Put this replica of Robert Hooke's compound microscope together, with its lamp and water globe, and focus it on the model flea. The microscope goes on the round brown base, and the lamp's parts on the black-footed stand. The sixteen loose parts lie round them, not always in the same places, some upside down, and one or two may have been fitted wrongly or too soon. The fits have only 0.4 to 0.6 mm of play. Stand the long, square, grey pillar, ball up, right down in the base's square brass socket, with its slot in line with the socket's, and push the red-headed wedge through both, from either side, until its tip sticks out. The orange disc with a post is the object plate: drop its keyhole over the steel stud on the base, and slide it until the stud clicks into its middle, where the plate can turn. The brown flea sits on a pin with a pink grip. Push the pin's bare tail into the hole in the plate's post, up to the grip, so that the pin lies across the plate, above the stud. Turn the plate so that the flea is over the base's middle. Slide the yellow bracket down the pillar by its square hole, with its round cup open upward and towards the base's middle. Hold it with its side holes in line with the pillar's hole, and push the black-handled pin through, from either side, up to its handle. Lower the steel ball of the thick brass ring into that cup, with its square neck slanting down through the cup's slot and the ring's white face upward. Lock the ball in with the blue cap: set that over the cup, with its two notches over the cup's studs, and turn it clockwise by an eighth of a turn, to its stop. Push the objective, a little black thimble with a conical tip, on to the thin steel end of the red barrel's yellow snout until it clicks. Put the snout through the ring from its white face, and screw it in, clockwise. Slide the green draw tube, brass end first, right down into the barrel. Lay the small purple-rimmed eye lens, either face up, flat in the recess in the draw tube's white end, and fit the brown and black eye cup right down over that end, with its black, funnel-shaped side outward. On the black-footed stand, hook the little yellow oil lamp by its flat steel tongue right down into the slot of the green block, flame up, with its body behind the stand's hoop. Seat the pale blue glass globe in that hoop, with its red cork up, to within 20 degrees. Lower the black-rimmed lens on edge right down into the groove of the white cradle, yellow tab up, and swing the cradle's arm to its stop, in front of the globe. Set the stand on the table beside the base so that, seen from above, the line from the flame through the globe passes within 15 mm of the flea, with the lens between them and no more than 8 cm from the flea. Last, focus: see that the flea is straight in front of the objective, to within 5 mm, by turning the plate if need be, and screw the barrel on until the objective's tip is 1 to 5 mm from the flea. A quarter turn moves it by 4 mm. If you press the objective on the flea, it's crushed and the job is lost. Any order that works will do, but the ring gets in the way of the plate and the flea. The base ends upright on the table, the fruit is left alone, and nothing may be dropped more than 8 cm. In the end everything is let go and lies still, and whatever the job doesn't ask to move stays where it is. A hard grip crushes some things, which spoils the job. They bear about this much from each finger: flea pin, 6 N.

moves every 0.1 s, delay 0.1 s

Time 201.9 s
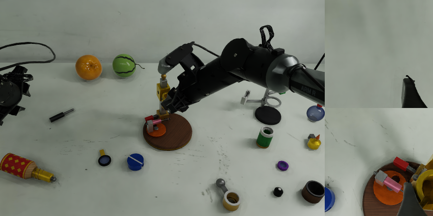C542 R507607372446575537556500583030 L412619383493579561527443577033

L499517487491485481500
L500516487491486481500
L501515487491486481500
L503513488491487480500
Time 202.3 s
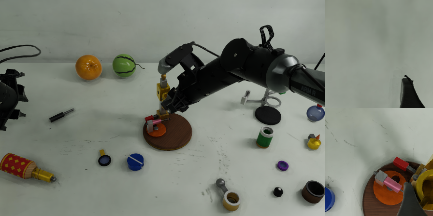C542 R507607372446575537556500583030 L412621380499583555505445583033

L505512488491487480500
L506510488491487480500
L507509488491487480500
L508508489491487479500
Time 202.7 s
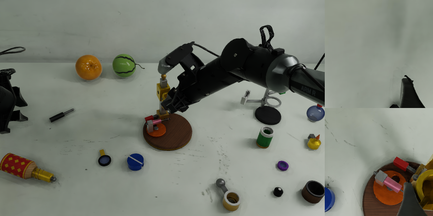C542 R507607372446575537556500583030 L413623377509586550481452586033

L509507490491488479500
L510505491491489479500
L511503491491489478500
L512501491492489478500
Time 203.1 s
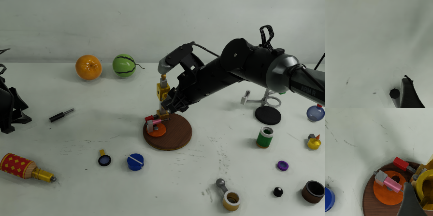C542 R507607372446575537556500583030 L416622375522586546459465584033

L512499492492489478500
L512497492492490478500
L512496493491491477500
L512495494492492478500
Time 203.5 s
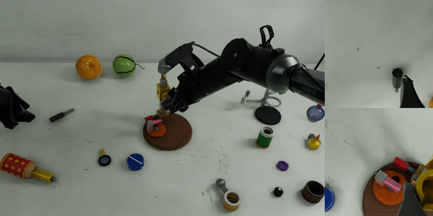C542 R507607372446575537556500583030 L419620374535582545442481579033

L511494494492493480500
L508498495494496486500
L505502495496498492500
L503505496497500496500
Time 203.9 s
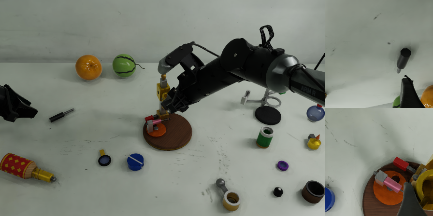C542 R507607372446575537556500583030 L421617374546577544434496575033

L502506495497501498500
L502507495497501498500
L502506495497501498500
L501505496
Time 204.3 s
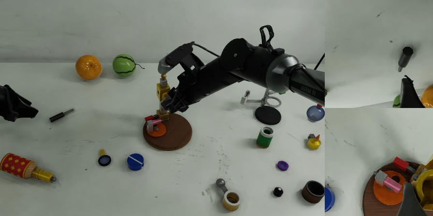C542 R507607372446575537556500583030 L422617374547577544434498575033

L501503497
L500502499
hold
hold
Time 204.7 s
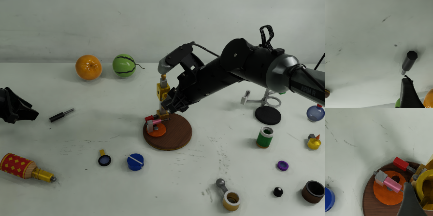C542 R507607372446575537556500583030 L422618373548577542434500575033

hold
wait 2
L505506505
L511514509
L515519512
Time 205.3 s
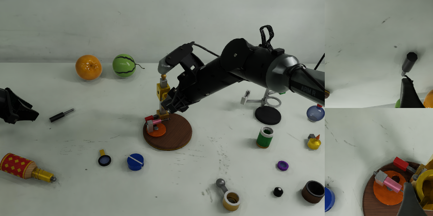C542 R507607373446575537557500583030 L422619373548577542434501575033

L516520514
L512515513
L509511512
L507509511
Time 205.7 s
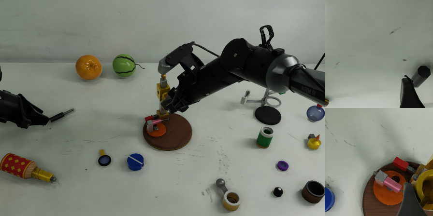C542 R507607373446575537557500583030 L426625375549577540435502576033

L507508510
L507507509
L506506508
L506505507
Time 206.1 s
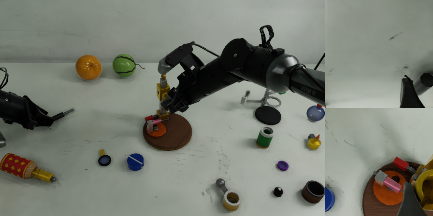C542 R507607373446575537557500583030 L428628377549577540435502576033

L506506508
L506506508
L505504507
L503503505
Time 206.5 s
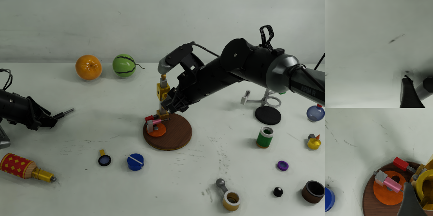C542 R507607373446575537557500583030 L429630379549577541435502576033

L502502503
L502503503
L502503503
L502503503
L502502502
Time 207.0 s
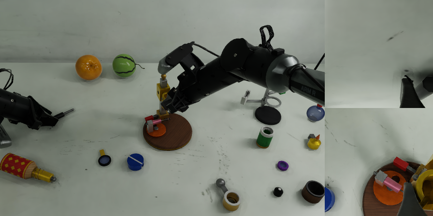C542 R507607373446575537557500583030 L429630379549577542434501575033

L501502501
L501502500
L501502499
L501502499
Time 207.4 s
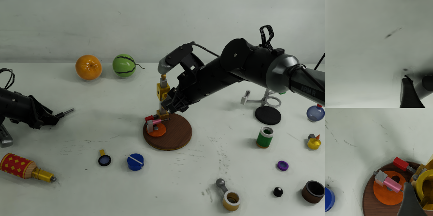C542 R507607373446575537557500583030 L430630380548577542434500575033

L500502499
L500502498
L500502498
hold
L500502499
L500502499
L500501499500500500467
L500501499500500500467
L501501498500500500481
L501501497499500500488
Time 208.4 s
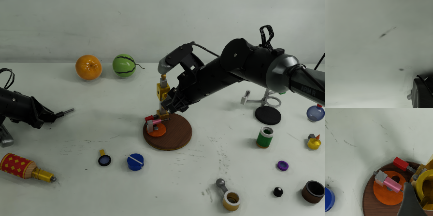C542 R507607373446575537557500583030 L429630381547577544433499574013

L501501497499500500489
L501501498499501500489
L501501498
L501501498
L501501498
L501501498
L501501498
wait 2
L501493499
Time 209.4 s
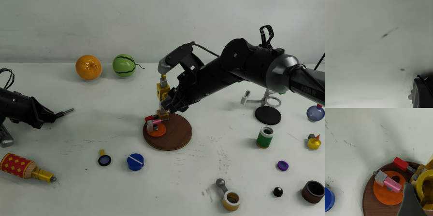C542 R507607373446575537557500582030 L429630380547576544433499574013

L501484499500500501490
L500480500501499506490
L498476503502497511490
L496474508506496517490
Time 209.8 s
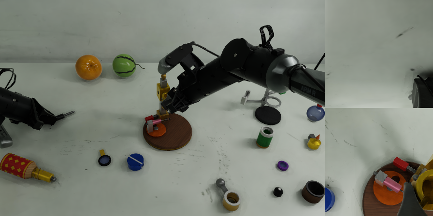C542 R507607373446575537557500582030 L431629378546580539435501576012

L493472514510495521490
L491468519515495523490
L492465521517495523490
L496465523520498521490
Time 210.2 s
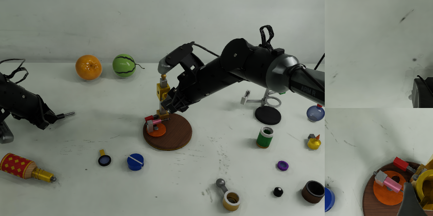C542 R507607373446575537557500582030 L431627377528587541436485575012

L501466524522500520490
L506468524524502518490
L510468523525504517490
L514465522526505515490
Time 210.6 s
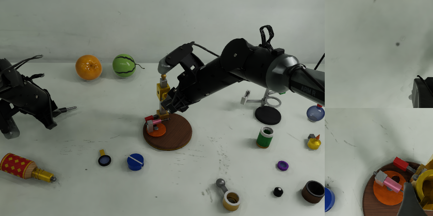C542 R507607373446575537557500582030 L433624380511584553445461574012

L516462521527506515490
L520458519528508514490
L523456517528509513490
L526453515528510511490
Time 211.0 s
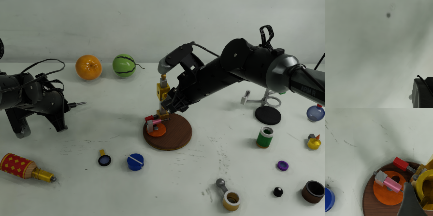C542 R507607373446575537557500582030 L441620383505572570462437568012

L529451512528510510490
L532452509528511509490
L534455507529512508490
L537461504528512505490
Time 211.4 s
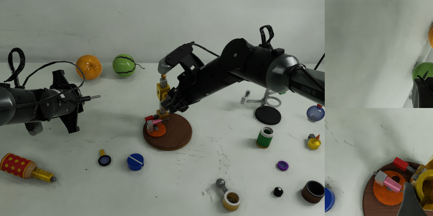C542 R507607373446575537557500582030 L451615383508559580477423559012

L540466501528514503490
L529468502522510501490
L530470499521510498490
L532474496520511497490
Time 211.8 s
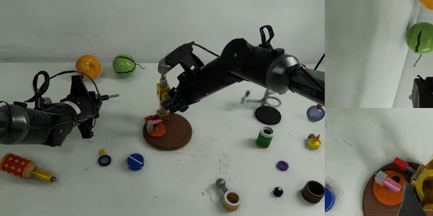C542 R507607373446575537557500582030 L462612380518544588490412546012

L531476495518510496490
L530477494517510496490
L526477495515508496490
L523477496514507495490
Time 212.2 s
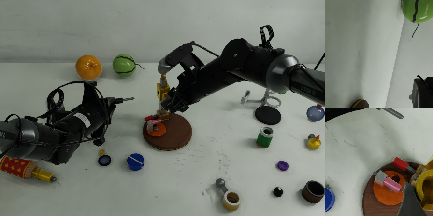C542 R507607373446575537557500582030 L472612376530533589494407537012

L520477497513506495490
L515477499512505495490
L513477501510503496490
L511478503509502496490
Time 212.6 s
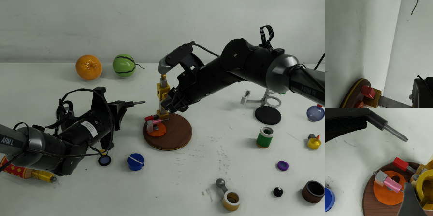C542 R507607373446575537557500582030 L479612373537528589494405532012

L510478505509502496490
L509478505509501496490
L508478506509501496490
L509477506509501496490
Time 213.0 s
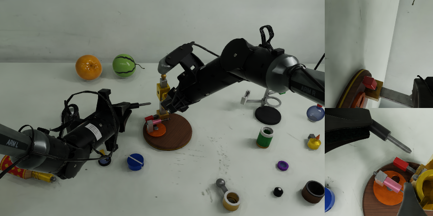C542 R507607373446575537557500582030 L482612372540526588495405531012

L506477506508500496490
L503476507508499496490
L501476508508499496490
L499476509508499497490
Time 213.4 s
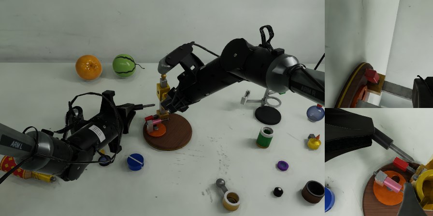C542 R507607373446575537557500582030 L484612371541526587495405531012

L499476509508499497490
L499476509508499496490
L499478508507499497490
L499483506506499498490
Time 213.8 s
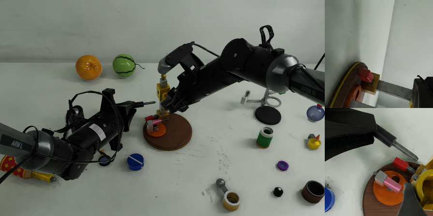C542 R507607373446575537557500582030 L484610372542523588493404528012

L498489504503499499490
L498493502
L499496501
L499498500
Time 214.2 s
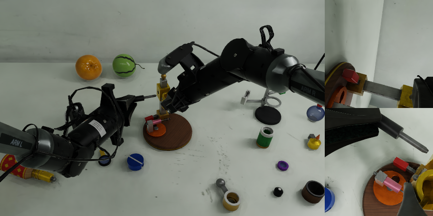C542 R507607373446575537557500582030 L485607373542519589492403524012

hold
hold
hold
L499502500
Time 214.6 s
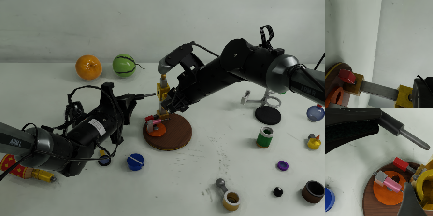C542 R507607373446575537557500582030 L484606374541518589492403524012

L500502500
hold
L499502500
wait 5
L501501500500500499490
L502501501
L502501501500500498490
L503501501500500497490
L503502501
L503502501
L502502501
L502501501
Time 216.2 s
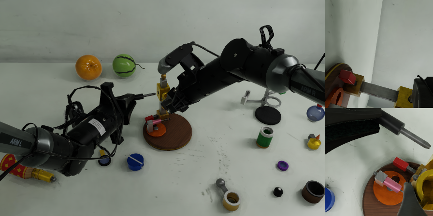C542 R507607373446575537557500582030 L484606374541518589491403524012

L502501501
hold
hold
hold
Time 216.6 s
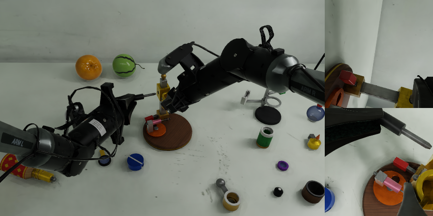C542 R507607373446575537557500582030 L485607374541518589490403524012

hold
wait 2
L500500500501500499490
L500501500
L500501500502500499490
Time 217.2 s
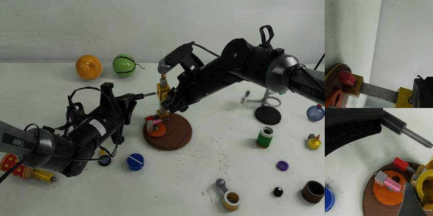C542 R507607373446575537557500582030 L485607374541517589489403523012

L500502500
hold
hold
hold
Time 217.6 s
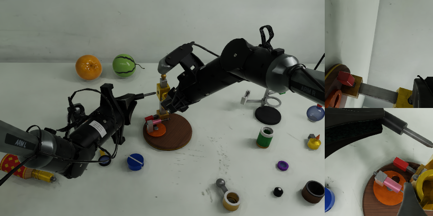C542 R507607373446575537557500582030 L485607375542515590488403522012

hold
L500501498501500499490
L501501498
L502501498
L503502498500501500490
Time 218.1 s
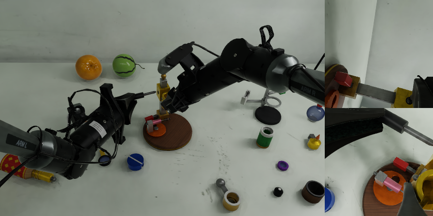C542 R507607373446575537557500582030 L485606375541513590487403520012

L505502499
L506502499
L508501500
L509500501
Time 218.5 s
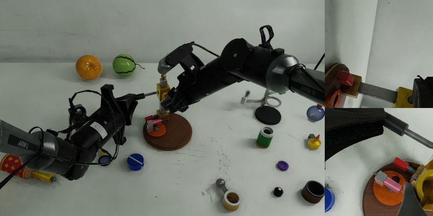C542 R507607373446575537557500582030 L485607374542513590487403521012

L507499501
L504500501
L502501501
L502501501
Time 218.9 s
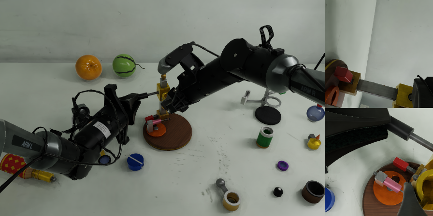C542 R507607373446575537557500582030 L487607375542513590487403520012

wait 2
L503500501499500503490
L505499502497499504490
L508499503497499504490
L509499503498499502490
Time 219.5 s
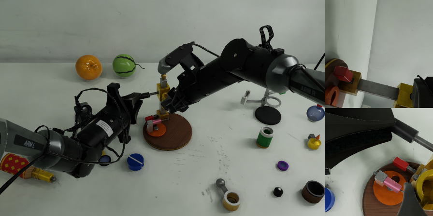C542 R507607373446575537557500582030 L488606375542514590489403521012

L507499502
L506500502
L507499503
L508499503
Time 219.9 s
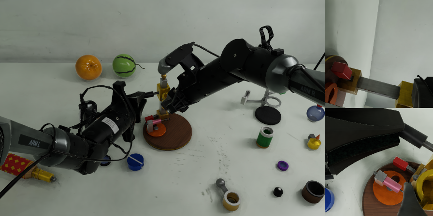C542 R507607373446575537557500582030 L491606376541516590490403522012

L508499503
L509499503
L510499503
R499499498 L509499502
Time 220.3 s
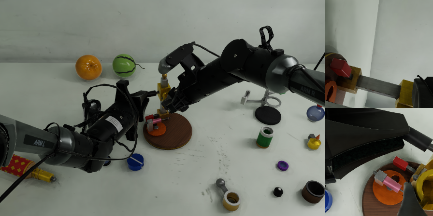C542 R507607373446575538557500582030 L492606377540516590490403522012

R499499497 L507499500
R498499497 L506499500
R498499497 L506499500
R498499497 L506499499
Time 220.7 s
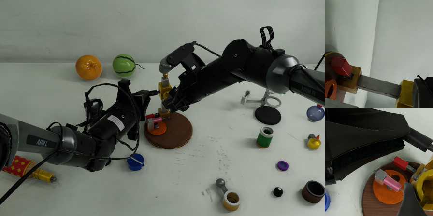C542 R508607374446575538558500582030 L493606377540516590490403522012

R498499497 L506499499
R498499497 L505500499
R498499497 L505499499
R498500497 L504500499
R498499497 L503500499
R498499498 L503500499
R498499498 L502500499
R499499498 L502500499
R499499499 L502500499
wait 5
L500501501502500498490
L499503503504501495490
L502502503504501495490
